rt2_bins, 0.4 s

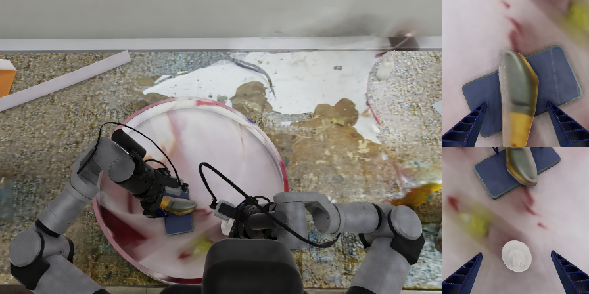R 281 16 56, 20 54 -82, 94 -34 0, 91. L 356 190 33, -9 -43 -90, -98 21 0, 81. Camera -1 4 1050, 47 3 -88, 2 -100 -3

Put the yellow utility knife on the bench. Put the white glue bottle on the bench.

0 129 131 123 128 128 128 33 127 126 123 128 128 128 57
